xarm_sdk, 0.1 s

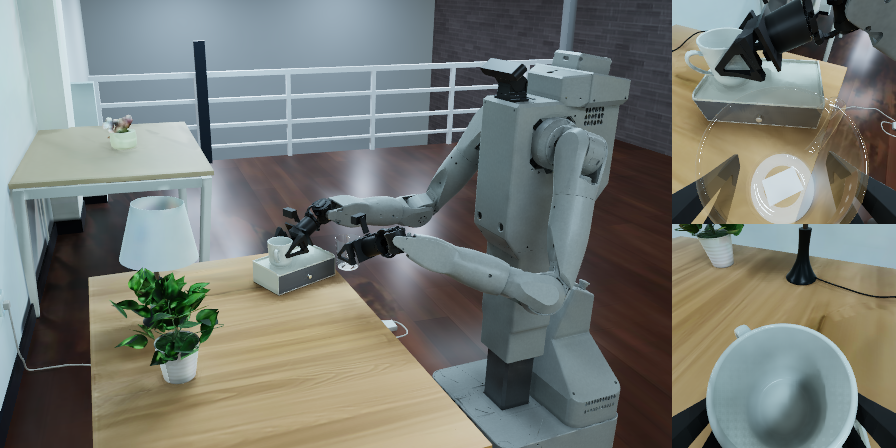R 783 -188 116, 84 36 -41, 39 -92 -1, 73. L 612 -43 141, 37 -83 -43, -91 -41 1, 70. Camera 1332 1675 912, -35 -87 -34, -93 37 0
right.set_servo_cartesian([783.5, -187.8, 115.6, -179.2, -65.5, 22.4])
right.set_gripper_position(690)
left.set_servo_cartesian([611.8, -43.1, 141.5, 178.6, -64.6, -64.5])
left.set_gripper_position(660)

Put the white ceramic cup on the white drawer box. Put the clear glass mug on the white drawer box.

right.set_servo_cartesian([783.3, -190.7, 110.8, -180.5, -64.6, 22.7])
right.set_gripper_position(300)
left.set_servo_cartesian([610.7, -44.3, 139.6, 178.5, -64.5, -64.5])
left.set_gripper_position(270)
